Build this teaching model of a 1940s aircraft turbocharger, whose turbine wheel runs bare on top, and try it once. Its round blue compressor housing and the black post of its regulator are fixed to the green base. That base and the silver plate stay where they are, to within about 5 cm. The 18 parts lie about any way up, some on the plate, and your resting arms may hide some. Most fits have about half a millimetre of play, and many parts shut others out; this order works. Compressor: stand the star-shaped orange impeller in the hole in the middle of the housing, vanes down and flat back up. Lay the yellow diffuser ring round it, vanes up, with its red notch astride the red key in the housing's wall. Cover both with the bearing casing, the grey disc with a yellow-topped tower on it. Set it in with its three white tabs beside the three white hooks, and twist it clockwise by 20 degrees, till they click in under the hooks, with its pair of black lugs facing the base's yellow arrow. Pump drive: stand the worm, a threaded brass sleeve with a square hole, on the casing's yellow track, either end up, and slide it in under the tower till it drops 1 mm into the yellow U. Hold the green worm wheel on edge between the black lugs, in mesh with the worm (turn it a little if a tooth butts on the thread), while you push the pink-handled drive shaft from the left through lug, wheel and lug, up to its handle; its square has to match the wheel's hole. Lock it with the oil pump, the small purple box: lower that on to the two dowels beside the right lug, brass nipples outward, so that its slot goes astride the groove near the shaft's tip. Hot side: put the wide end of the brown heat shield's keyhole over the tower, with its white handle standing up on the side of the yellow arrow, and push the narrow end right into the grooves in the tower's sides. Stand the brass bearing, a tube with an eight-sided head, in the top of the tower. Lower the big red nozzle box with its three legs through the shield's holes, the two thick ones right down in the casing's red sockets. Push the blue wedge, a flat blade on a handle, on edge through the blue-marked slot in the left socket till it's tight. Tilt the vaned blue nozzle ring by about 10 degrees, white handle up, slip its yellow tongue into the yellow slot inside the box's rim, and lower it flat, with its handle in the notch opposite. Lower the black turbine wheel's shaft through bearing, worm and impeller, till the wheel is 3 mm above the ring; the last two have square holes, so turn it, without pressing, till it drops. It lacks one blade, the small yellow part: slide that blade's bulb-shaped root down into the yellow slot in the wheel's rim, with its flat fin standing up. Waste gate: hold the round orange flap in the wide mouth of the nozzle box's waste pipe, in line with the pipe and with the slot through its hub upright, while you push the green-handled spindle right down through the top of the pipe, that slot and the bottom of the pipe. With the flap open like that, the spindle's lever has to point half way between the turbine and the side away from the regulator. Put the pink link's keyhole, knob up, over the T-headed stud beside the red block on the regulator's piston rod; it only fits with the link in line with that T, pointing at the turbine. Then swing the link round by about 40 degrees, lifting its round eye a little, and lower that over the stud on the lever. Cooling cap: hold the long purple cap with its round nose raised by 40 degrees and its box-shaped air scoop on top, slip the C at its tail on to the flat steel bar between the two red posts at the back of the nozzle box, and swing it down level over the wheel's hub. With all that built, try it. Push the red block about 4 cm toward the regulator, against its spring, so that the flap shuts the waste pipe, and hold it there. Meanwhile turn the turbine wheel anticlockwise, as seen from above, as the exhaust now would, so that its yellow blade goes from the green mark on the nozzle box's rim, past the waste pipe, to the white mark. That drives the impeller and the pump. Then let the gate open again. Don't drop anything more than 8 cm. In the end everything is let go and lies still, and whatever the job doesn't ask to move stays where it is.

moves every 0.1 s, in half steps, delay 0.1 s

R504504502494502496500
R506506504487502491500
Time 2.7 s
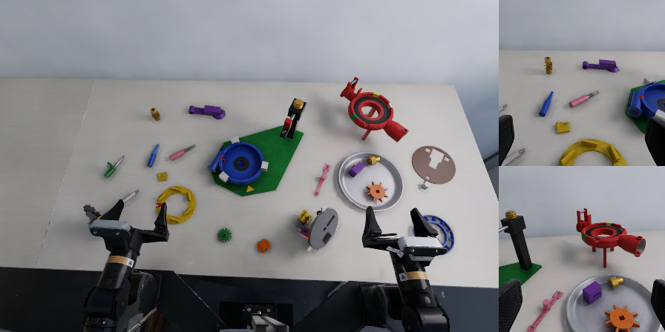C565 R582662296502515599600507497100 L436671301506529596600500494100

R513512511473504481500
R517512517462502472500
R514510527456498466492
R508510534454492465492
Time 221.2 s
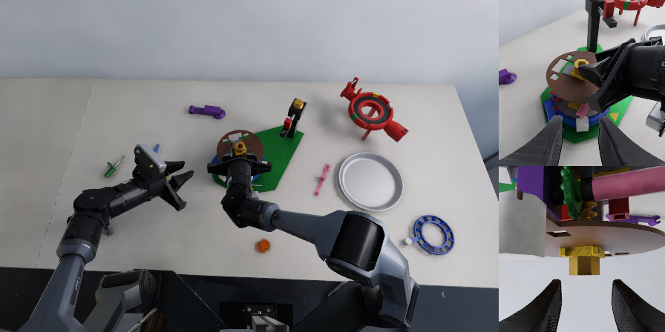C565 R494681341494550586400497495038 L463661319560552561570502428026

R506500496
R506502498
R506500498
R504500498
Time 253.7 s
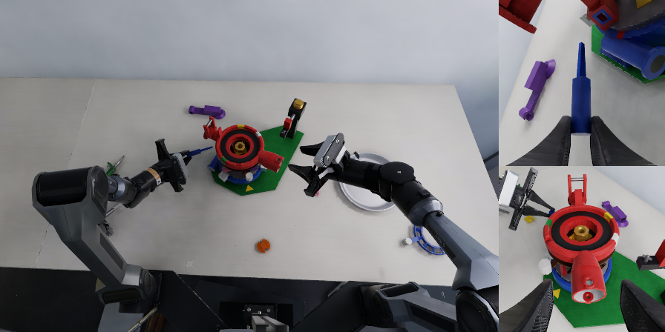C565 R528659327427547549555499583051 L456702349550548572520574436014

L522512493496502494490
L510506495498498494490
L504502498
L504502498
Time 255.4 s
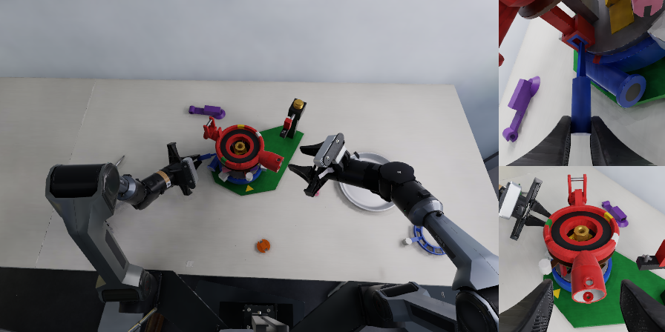C565 R528659327427547549555499583051 L460704347552549570523571433014

L509496512
L509494512
L507494510
L506494508
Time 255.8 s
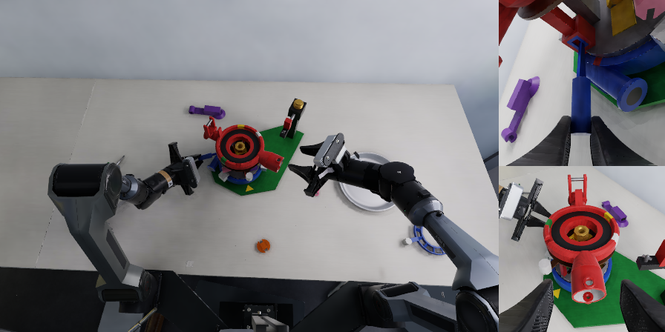C565 R528659327427547549555499583051 L461704348551549571523571434014

L504494508
L504496506
L504496506
L504496506
L502496504
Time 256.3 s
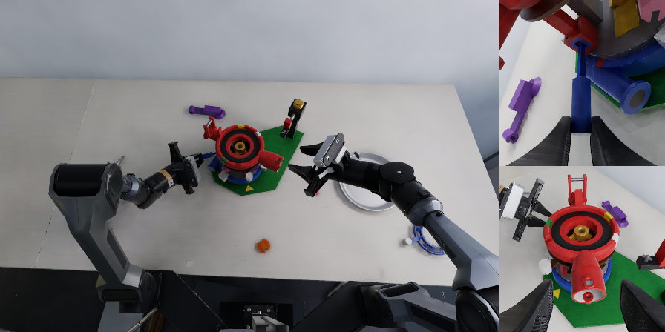C565 R528659327427547549555499583051 L462704349551549571523571434014

hold
hold
hold
L506502504
L512502505498500502490
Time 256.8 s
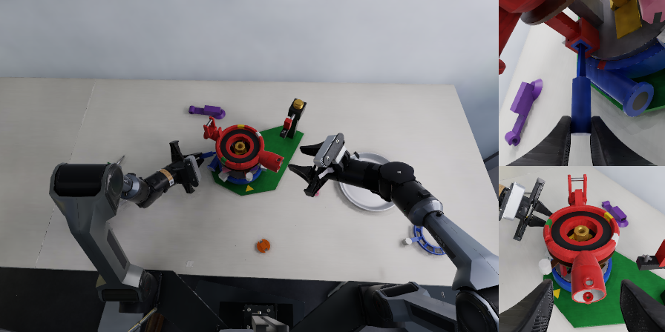C565 R528659327427547549555499583051 L462704349551548571522572434014

L523502509
L527500511498498498490
L527500511
L525502509
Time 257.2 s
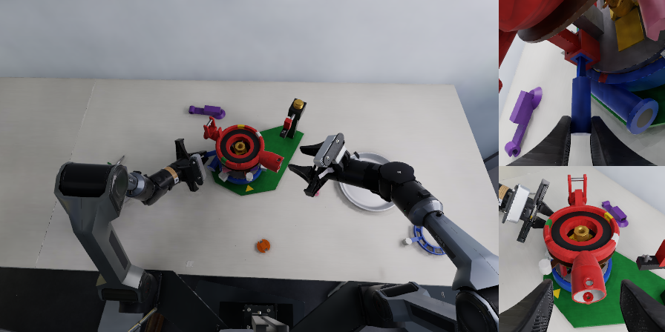C565 R528659327427547549555499583051 L467703351552549570520573435014

L520504507
L516504507
L512502505498498498490
L516502505
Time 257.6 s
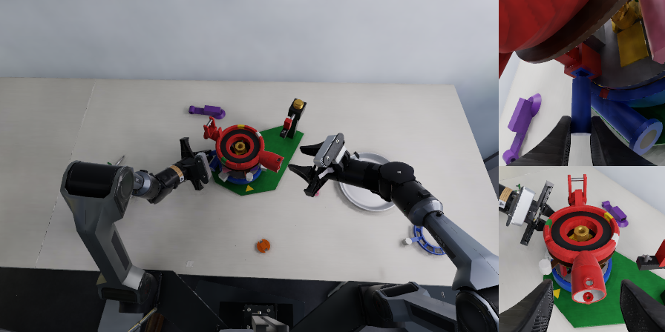C565 R528659327427547549555499583051 L469703351552549570521572434014

L514500505
L512500503
L512502503
L512500503
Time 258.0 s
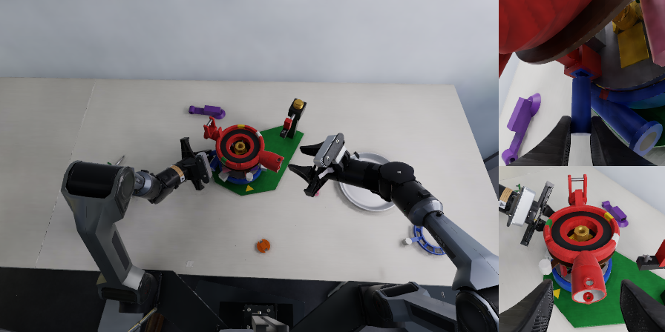C565 R528659327427547549555499583051 L469704351551549571522572434014

L512500503
L512500503
L512500503
L512500503
L512500503
L512500503
L512500503
L512500503
L512500503
L506500502500502500514
L500500502500500500512
L500502500500500500508
L498504498
L496500494
